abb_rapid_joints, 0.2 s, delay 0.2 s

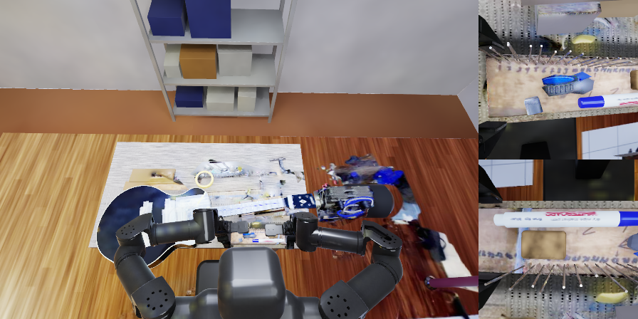R joints -66 -59 103 -131 -23 68 33, 299 -221 11, 0 3 -100, 100 0 0, 84. L joints -55 42 -87 -124 40 68 -19, 300 49 15, -2 -32 -95, -100 -1 2, 84. Camera 59 35 1257, 47 -2 -88, 0 -100 2
T_ROB_R: MoveAbsJ [-65.7,-58.5,103.3,-131.4,-23.3,67.8,33.1], vmax, fine, tool0;
T_ROB_R: g_MoveTo 84.0;
T_ROB_L: MoveAbsJ [-54.7,41.7,-87.3,-123.6,40.4,68.2,-18.9], vmax, fine, tool0;
T_ROB_L: g_MoveTo 84.2;

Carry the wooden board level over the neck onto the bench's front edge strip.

T_ROB_R: MoveAbsJ [-66.4,-59.2,102.8,-133.0,-23.6,69.1,33.5], vmax, fine, tool0;
T_ROB_R: g_MoveTo 85.1;
T_ROB_L: MoveAbsJ [-55.4,42.6,-86.9,-125.1,41.0,69.1,-19.1], vmax, fine, tool0;
T_ROB_L: g_MoveTo 85.2;
